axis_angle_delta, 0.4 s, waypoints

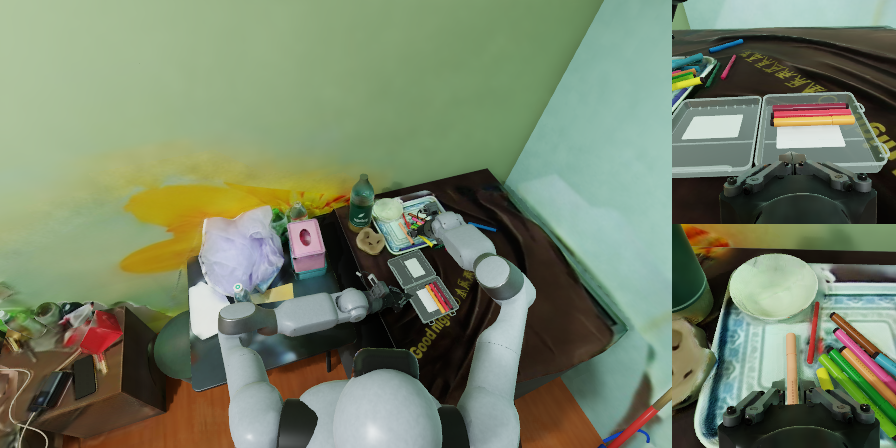R 788 -215 39, 52 24 -82, 41 -91 0, 17. L 504 -200 24, 37 -78 -51, -90 -43 -1, 1. Camera -85 65 1187, 62 2 -78, 3 -100 0

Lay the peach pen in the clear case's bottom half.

right position: 0.2 0.0 0.0; rotation: 0.65 -0.74 -0.16 0.1
left position: -0.2 0.2 -0.4; rotation: 0.80 0.58 -0.13 1.4; gripper: 0.2
